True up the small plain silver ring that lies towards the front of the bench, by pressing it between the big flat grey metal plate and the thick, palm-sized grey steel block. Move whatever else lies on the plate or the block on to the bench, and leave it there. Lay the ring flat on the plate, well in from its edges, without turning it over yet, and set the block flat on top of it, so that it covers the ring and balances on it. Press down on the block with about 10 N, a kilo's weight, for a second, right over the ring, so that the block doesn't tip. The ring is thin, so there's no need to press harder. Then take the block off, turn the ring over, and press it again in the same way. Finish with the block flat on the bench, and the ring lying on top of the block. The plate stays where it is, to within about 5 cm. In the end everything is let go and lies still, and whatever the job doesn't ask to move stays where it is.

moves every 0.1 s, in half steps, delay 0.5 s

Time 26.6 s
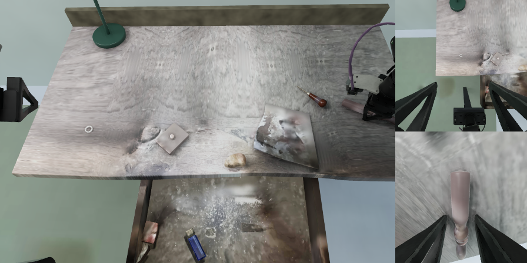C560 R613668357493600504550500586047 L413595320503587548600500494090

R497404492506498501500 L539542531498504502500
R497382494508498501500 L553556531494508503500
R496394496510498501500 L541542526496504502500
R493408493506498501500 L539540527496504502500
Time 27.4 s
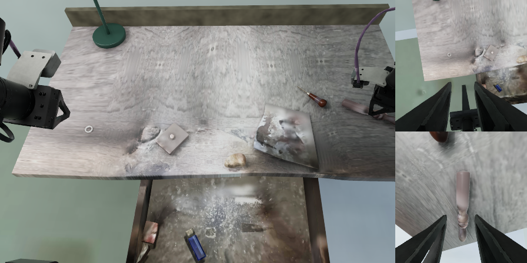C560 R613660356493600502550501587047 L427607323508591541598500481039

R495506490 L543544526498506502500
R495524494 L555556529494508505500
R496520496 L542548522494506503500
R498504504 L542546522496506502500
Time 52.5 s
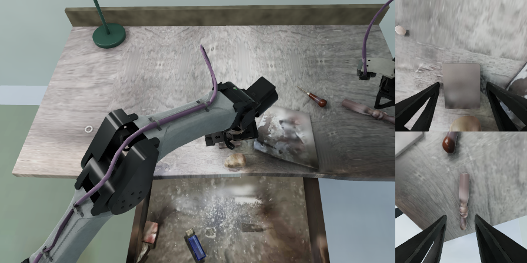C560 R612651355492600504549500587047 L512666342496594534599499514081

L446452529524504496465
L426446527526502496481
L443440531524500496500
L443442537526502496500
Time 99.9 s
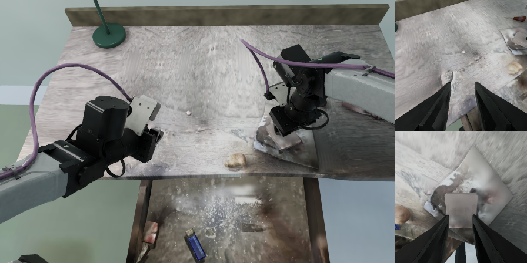C560 R550658339494599512591500541042 L468642333536568564587501451041

R499502506508500503500
R497494508508500503500
R497494510508500503500
R497494512508500503500
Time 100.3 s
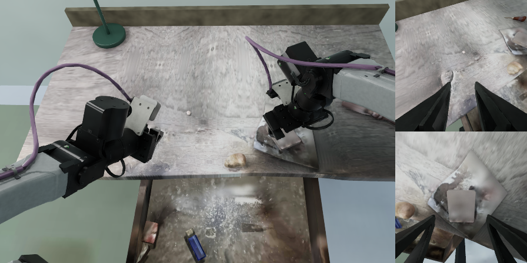C560 R550655339493599515591500541086 L468642333536568564587501451041

R499500508506500501500
R499504506
R499506506
R499504506
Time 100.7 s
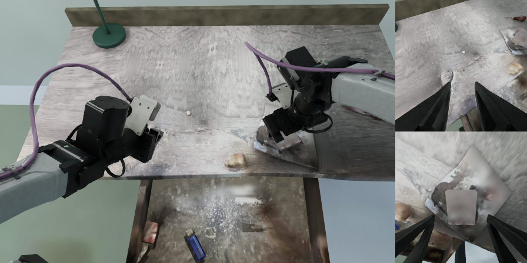C560 R550658339493599515591500541088 L468642333536568564587501451041

R499500506
R499498506
R501500506
R500500504
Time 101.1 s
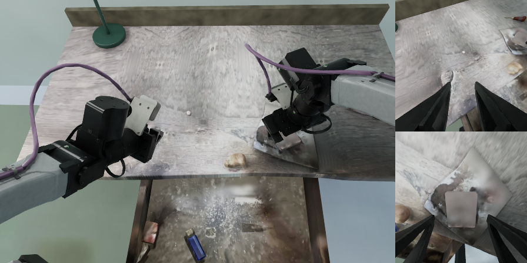C560 R550659339493598516591500541088 L468642333536568564587501451041

hold
hold
hold
R502516502
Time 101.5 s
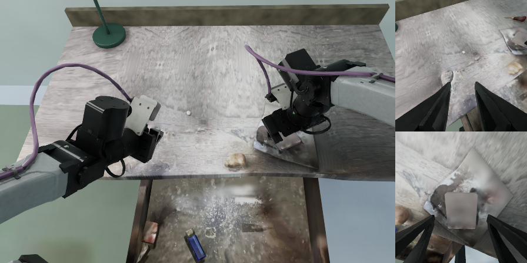C560 R550659339492598517591500541088 L468642333536568564587501451041

R502530502
R502532502
R500532504
R501526506500500500500
R501522506
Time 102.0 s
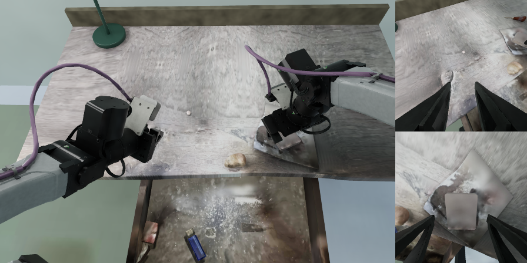C560 R550659340492598518591500541088 L468642333536568564587501451041

R500520504
R500516502
R500510502
R502508502
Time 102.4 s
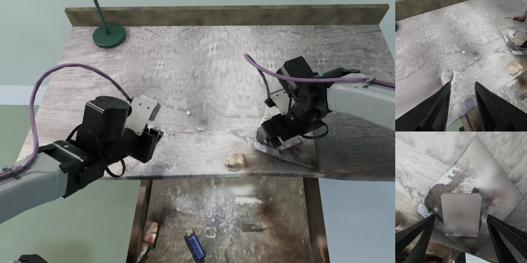C560 R550664339492598517591500541088 L468642333536568564587501451041

R502500502
R502490504502500500500
R500490502
R502492502
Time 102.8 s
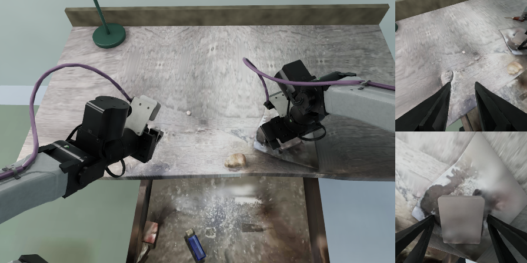C560 R550667339492598517591500541088 L468642333536568564587501451041

R502492504
R502492502
R502492502
R502492502
R502492502
R502492502
R502492502
R500492502
R500492502
R500492502
R502492502
R502492502502500500460
R502492502502500500460
R500492502502500500460
R502494502502500500460
R502494502502502500460
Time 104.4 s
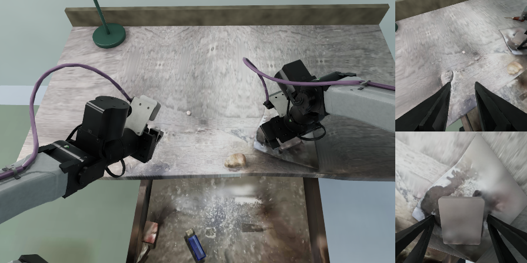C560 R550667340492598518591500541088 L468642333536568564587501451041

R502494502502502500460
R496466516510502503490
R489440531519502506490
R490406527519502508490
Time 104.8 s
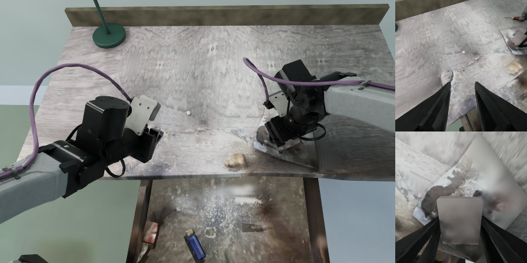C560 R550667339492598517591500542060 L468642333536568564587501451041

R494370523521502508490
R524352520521502508490
R552346521523502508490
R574378523523500506490
R590418522516500504490
R586452516512498503490
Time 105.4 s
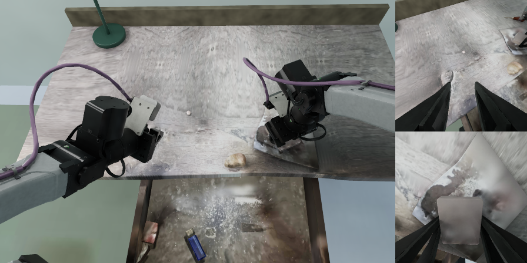C560 R550667339492598517591500542060 L468642333536568564587501451041

R551468507510496503490
R545468506511494505490
R551458511515494507490
R562452518517494506490
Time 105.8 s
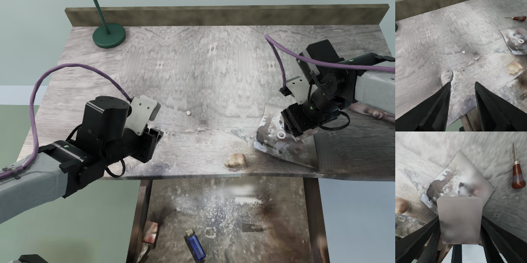C560 R559651340492597522592499540060 L468642333536568564587501451041

R576456521519496506490
R580466523518496504490
R554468519516494504490
R530486523518492504490
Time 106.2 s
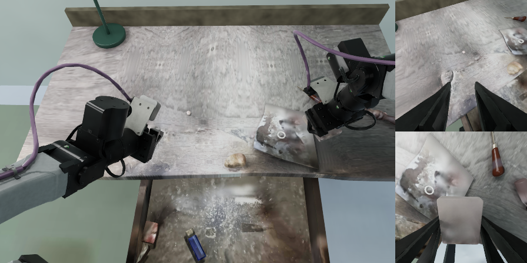C560 R572653338494598518592498539060 L468642333536568564587501451041

R515502529519492506490
R501520530519494506490
R495526533519496508490
R494514539519498506490
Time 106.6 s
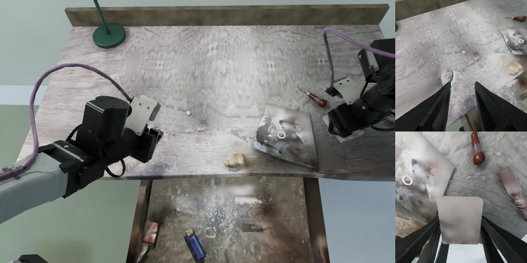C560 R584653338494598518592498538060 L468642333536568564587501451041

R494512539517498506490
R492508539517498506490
R493512531513500507490
R494516523509500507490
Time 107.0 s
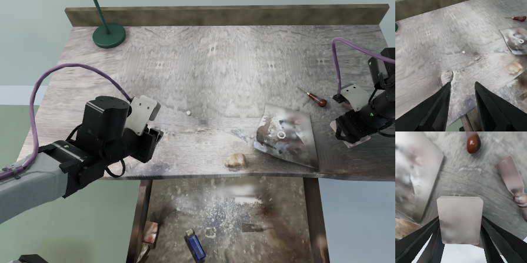C560 R590658336495598518591498540060 L468642333536568564587501451041

R494508523509500505490
R494502519507500505490
R494498517507500505490
R493498515507500505490
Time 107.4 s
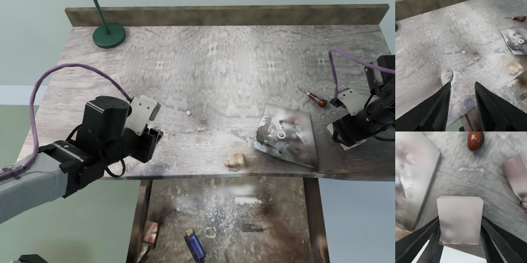C560 R590663337494598520591497541060 L468642333536568564587501451041

R493502511505500506490
R493504507503500506490
R493504507503500506490
R493502509503500506490
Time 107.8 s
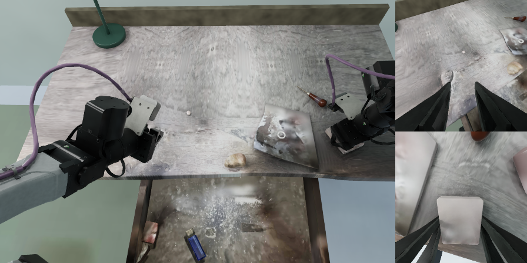C560 R590667336494598518591498541060 L468642333536568564587501451041

R493498513505500506490
R493498513505500506490
R493498513505500506490
R493498513505500506490
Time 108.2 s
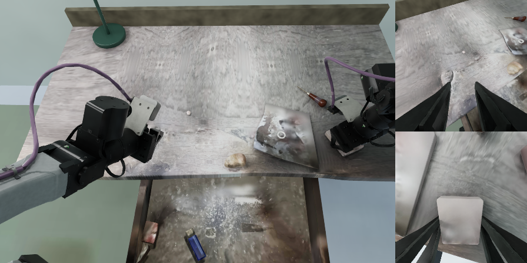C560 R590668335494598516591499541060 L468642333536568564587501451041

R493498513505500506490
R493498513504500504490
R495498511
R497498510
R497498508
R497498508
R497498508
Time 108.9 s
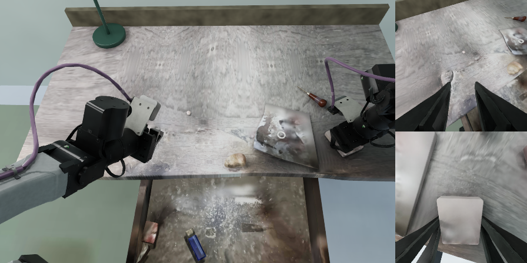C560 R590668335493598516591499541060 L468642333536568564587501451041

R497498508
R497498508
R499498508
R501498508
R501498506
R501498506
R501498506
R501498506
R501498506
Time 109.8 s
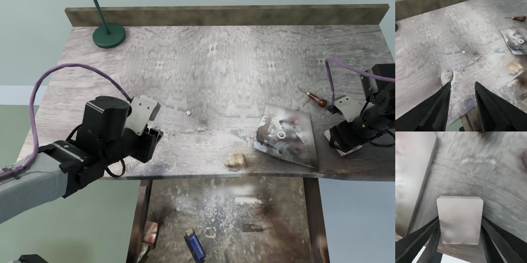C560 R589668336492598517591500541060 L468642333536568564587501451041

R501498506
R501498506
R501498506
R501498506
R503498506502500500522
R502498504502500500522
R500498504502500500520
R499502492
R501506484492500501500
R500506482492500501500
R500484480492500501500 L531504505500500498505
R500462478494500501500 L561506508498502498505
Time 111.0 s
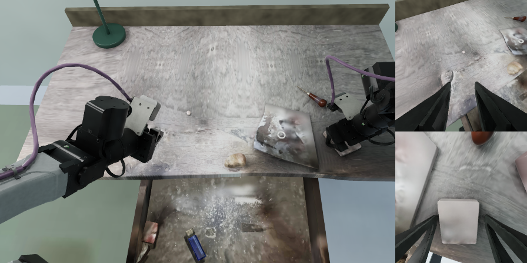C560 R589668337492598520591499541080 L468642333536568564587501451041

R500440476 L586508514
R500442474 L574498515
R497434472496502504500 L570492520506496495500
R495436470495504511500 L572494521505496493500
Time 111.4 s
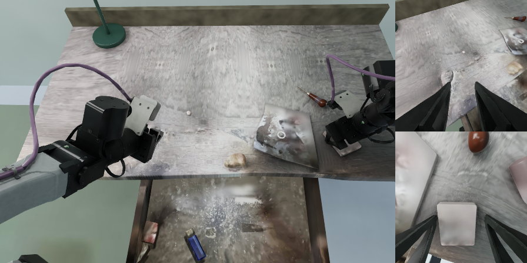C560 R589667339492597522591498541081 L468642333535568564587501451042

R493436467495508514500 L587496526504496496500
R495446470495508513500 L572496519504496496500
R492458475496510516500 L572494519504496496500
R486468479496512522500 L574498519504496496500
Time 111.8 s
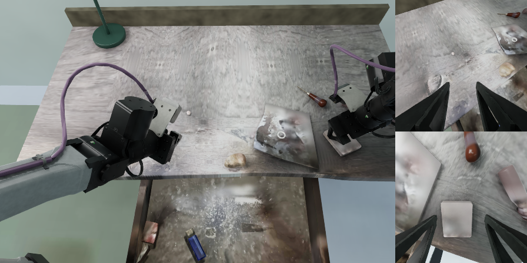C560 R589661340492597524591498541081 L479644332538570560585500447045

R485472485496514526500 L586502522504496496500
R487472485498512522500 L570504516
R485470489500512524481 L570504514
R484470496502512526481 L574502515502496496500
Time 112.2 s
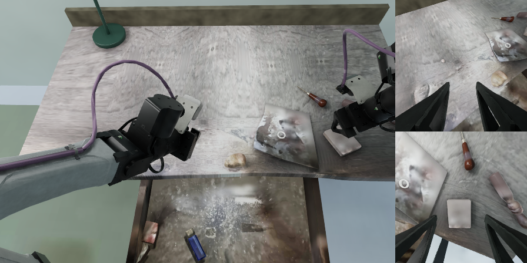C560 R588653341487596526592502539081 L491645334539570560584499446045

R482470500505514530489 L588504520
R486474497504512524500 L567508512
R484474497504512524500 L567514506498498500500
R482478496504512526500 L567518506
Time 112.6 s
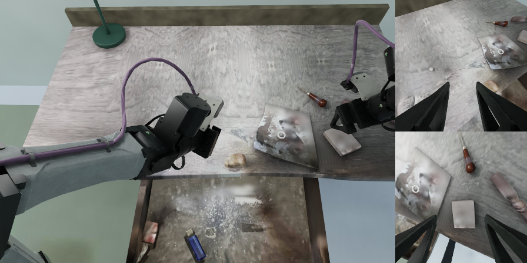C560 R587651341479594527594511533077 L502646336540569560584499445046

R480480496503514530500 L581518511496498502500
R483486490500512524500 L563518506
R483486492500512526500 L562520502496498504500
R481486494503512528500 L565522504496498504500
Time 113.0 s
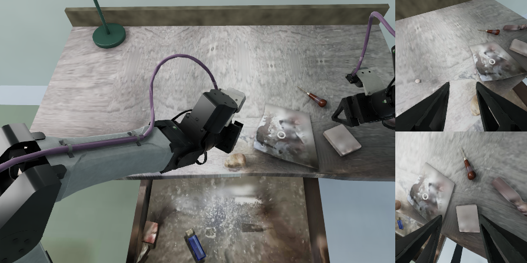C560 R585649344471590532594521528062 L515645339543567561583497445045

R482484496503514530500 L581524509
R485484493502512524500 L562524502
R484480496504512526500 L560530498497500506500
R482478498507514530500 L562532500497500506500
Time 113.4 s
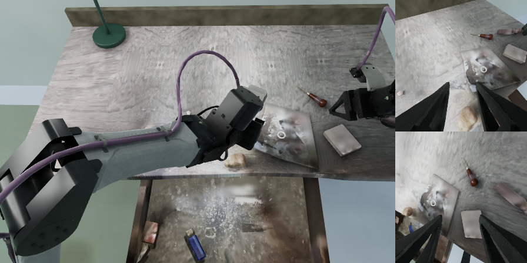C560 R583647346464586537593530523062 L526646341544566561583496444045

R482478500507514531500 L571532503496498504500
R478476504507516535500 L556558499493498511500
R477474510509518537500 L541584490489498515500
R480474506507516533500 L523586488490496517500
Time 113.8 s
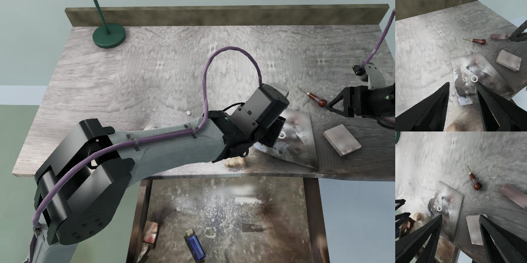C560 R581646348456580541590541517062 L539647342545566560582495443046

R481472508509516535500 L503598486490496519500
R481468512511518537500 L491600485490496521500
R483472508509516531500 L489582489494496517500
R481468512511518535500 L493556491495496513500
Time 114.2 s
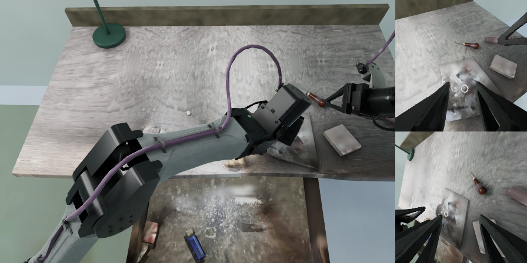C560 R579645350449571548584552512062 L550649344546566559581495442046

R480462518514520539500 L497532492499496508500
R478464520514522543500 L502506498500498502500
R476462522514524547500 L504494502502498500500
R472464525516522547500 L504496500
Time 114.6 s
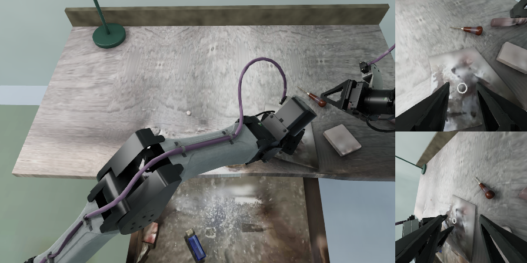C560 R576644353443561555576565506062 L551662342541572556582498442046

R470472525515522549500 L506496497
R472478525513524549500 L506496497
R478480522512524545500 L506496497
R488478517511522535500 L506496497
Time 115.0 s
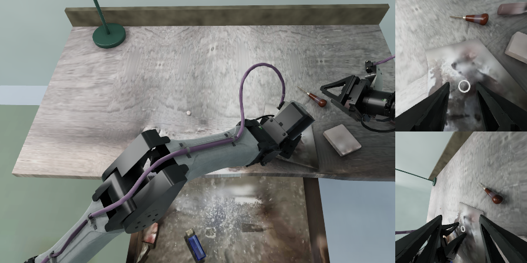C560 R575641356441550563566575502062 L550666342539574555582500443046

R491480515510520525500 L508496497
R493486511508518519500 L504496500
R491496507503516516500
R490506503501516514500 L500506496
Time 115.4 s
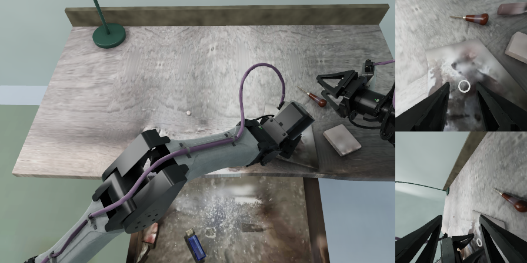C560 R570637361439529574545590501062 L550666342539574555582500443046

R492510503499516512500 L500508496
R494512503499516510500 L500508496
R500514500499512506500 L500508496
R506514497498510504500 L500508496
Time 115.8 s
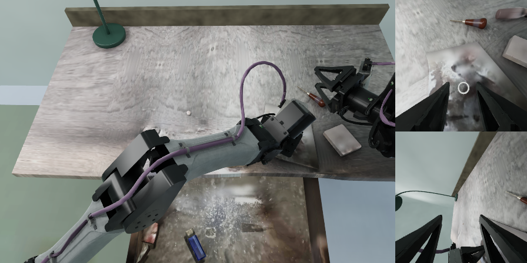C560 R567633364441517579532595504062 L551664343539573556582499443046

R508516495496508502500 L500508496
R507518493496508500500 L500508496
R505520491496506498500 L498508498
R505522491496506498500 L498508500
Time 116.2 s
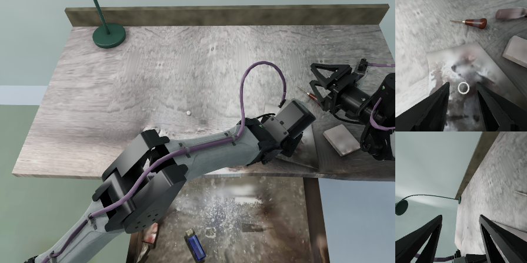C560 R565632365444512582527596504062 L551664343539573556582499443046

R505522491494506499500 L498508500
R505522491494506499500 L498508500
R505522491494506499500 L498508500
R503522492494506499500 L498508500
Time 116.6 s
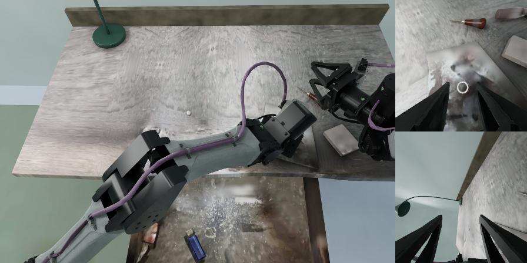C560 R565631366445510583525597505062 L551664342539573556582500443046

R503522492494504499500 L498508500
R503518492 L498508500
R501514494 L498508500
R501514494 L498508500
R501514494 L498508500
R501514494 L498508500
R501514494 L498508500
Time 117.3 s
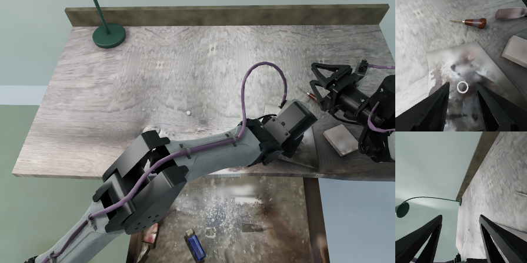C560 R565632366446511584525597504062 L551664342539573556582500443046

R502512496 L498508500
R502508498 L498504500
R500504500
hold
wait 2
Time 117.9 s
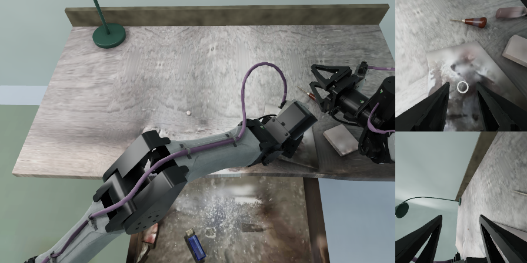C560 R565633365446512584525597503062 L551664342539573556582500443046

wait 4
L498516498498500502500
L494528499496500504500
L494536499496500504500
L494538497497500506500
L494534497496502504500
L493534495494502505500
L493534493495502507500
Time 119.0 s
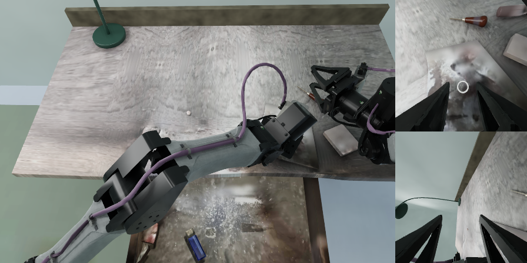C560 R566633365447512584526597502062 L551665342538574556582500443046

L495518492496502504500
L499504494498502502500
L498504496498502502495
L498506496498502502495
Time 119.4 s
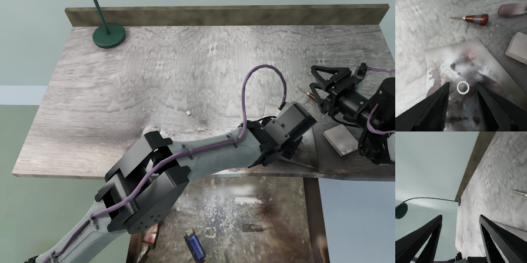C560 R566634365447513584526597502062 L551666342538573556583500444046

L498506496498502502494
L497506494498502502494
L497506494496502502494
L498506496496502502494
L498506496496502502494
L499506494496502502494
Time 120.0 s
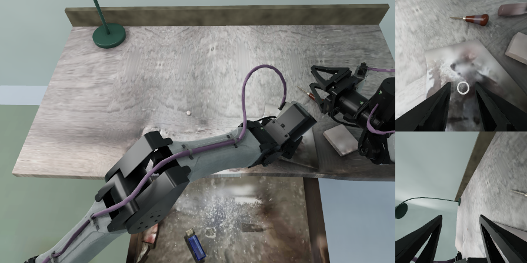C560 R566634365447513584526597502062 L551666342538573556583500444041

L499506494498502502494
L499506494498502500494
L500506496498502500494
L498506496496502500494
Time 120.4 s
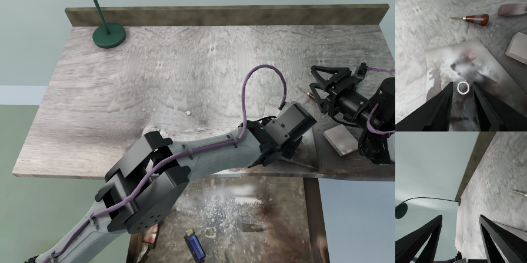C560 R566634365447513584526597502062 L551666342538573556583500444033

L499506494496502500494
L499506494498502500494
L499506494498502500494
L499506494498502500495
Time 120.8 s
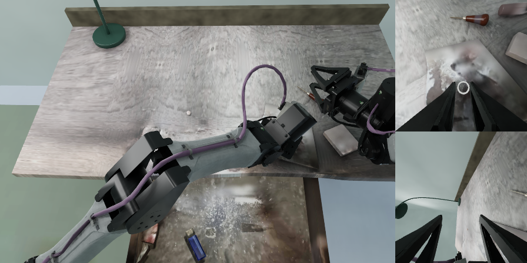C560 R566634365447513584526597502062 L551666342538573556583501444024

L499506494496502500507
L499506494
L499506494
L499506494
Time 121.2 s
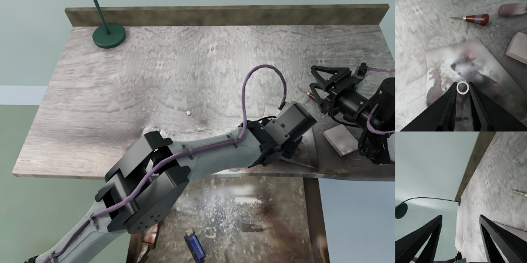C560 R566634365447513584526597502062 L551666342538573556583501444020

L499506494
L499504494
L499506494
L498506496
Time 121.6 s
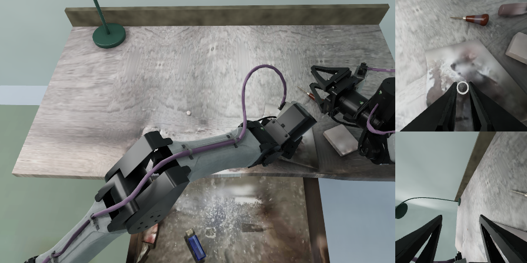C560 R566634365447513584526597502062 L551666342538573556583501444020

L498504496
L499506494
L499506494
L499506494
L498506496
L498506496
L502474498500502496500
L506446499503502492500
L508426501505502489500
L507402505498498480500
L505380512493494472500
L498384518483488465500
L490398525474484462500
L485418530466480461500
L484432526462480463500
L486436517460480463500
L489434511458482464500
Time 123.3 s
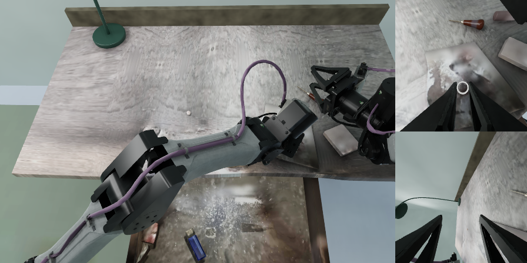C560 R566634365447513584526597502062 L552662341541574553583494444020

L489434507459482466500
L487430507459480466500
L487430507459480466500
L484432505457480468500
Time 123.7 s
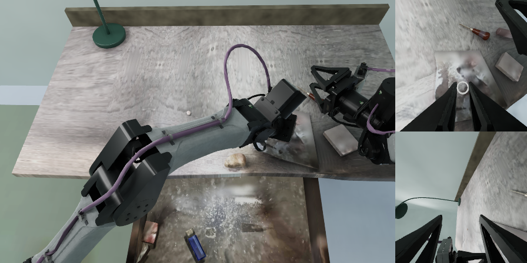C560 R566634365447513584526597502062 L548658345546577545586475456020

L484424505457480468500
L484420505459478470500
L482426502457478470500
L480428500455480472500
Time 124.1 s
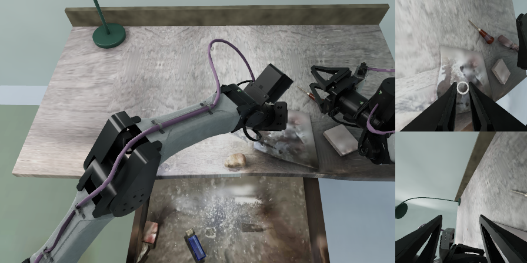C560 R566634365447513584526597502062 L546657347550579535586458471020

L480422500455480472500
L480416502457480472500
L478420498455480474500
L475426494454480476500
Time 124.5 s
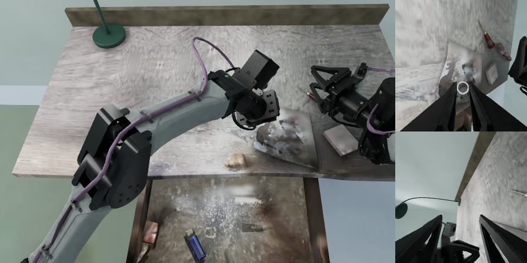C560 R566634365447513584526597502062 L542654348556580522582443496020

L477420494454480476500
L477420494454480476500
L475420494454480476500
L473422492452480476500
